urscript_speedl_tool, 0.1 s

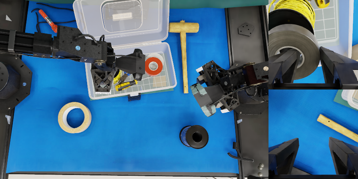R 257 653 127, -20 98 -1, -51 -10 85, 41. L -68 667 181, -3 100 1, 0 1 -100, 25. Camera 793, 4 98 20, 100 -5 0

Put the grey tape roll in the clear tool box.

speedl(in_tool([0.031, -0.060, 0.009, 0.06, -0.08, -0.03]), a=5) # right
rq_move(83) # right
speedl(in_tool([0.095, -0.038, -0.001, 0.00, -0.01, -0.23]), a=5) # left
rq_move(255) # left
